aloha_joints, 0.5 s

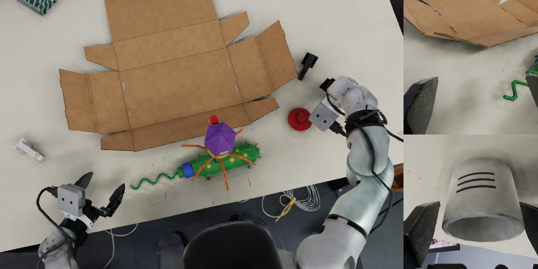R joints -72 -60 81 57 -29 -31 50, 336 -374 30, 19 -36 -91, 85 52 -3, 73. L joints 8 40 23 -14 -38 33 -50, 263 207 63, 71 -61 -34, -55 -79 28, 81. Camera 76 37 933, 27 -6 -96, -23 -97 0
[0.135, 0.704, 0.405, -0.240, -0.666, 0.575, -0.875, 1.00, -1.249, -1.043, 1.414, 0.992, -0.499, -0.534, 0.864, 0.91]

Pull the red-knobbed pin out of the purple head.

[0.135, 0.704, 0.405, -0.240, -0.666, 0.575, -0.875, 1.00, -1.294, -1.240, 1.364, 0.622, -0.420, -0.416, 1.063, 0.91]
